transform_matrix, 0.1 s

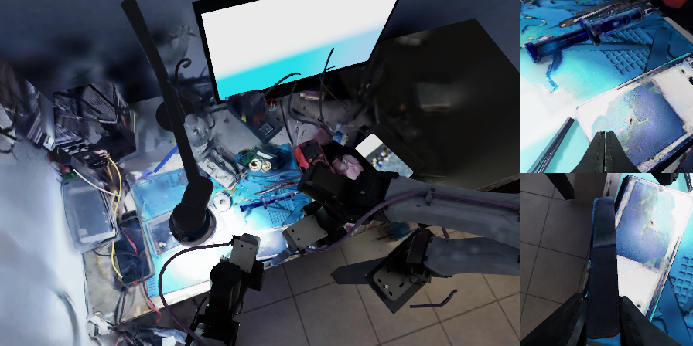R 198 -137 80, 0 45 -89, 100 -8 -4, 20. L 260 -28 38, 38 -72 -58, -81 -56 16, 0. Camera 183 14 762, 29 -22 -93, -61 -80 0
right matrix: 0.090 0.996 0.003 0.198 0.888 -0.081 0.452 -0.137 0.451 -0.038 -0.892 0.080; gripper: 0.020
left matrix: 0.441 -0.815 0.376 0.260 -0.409 -0.556 -0.724 -0.028 0.799 0.165 -0.578 0.038; gripper: 0.000

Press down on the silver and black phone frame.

right matrix: 0.095 0.995 0.030 0.204 0.896 -0.099 0.434 -0.138 0.434 -0.015 -0.901 0.083; gripper: 0.000
left matrix: 0.441 -0.815 0.377 0.260 -0.409 -0.556 -0.724 -0.028 0.799 0.165 -0.578 0.038
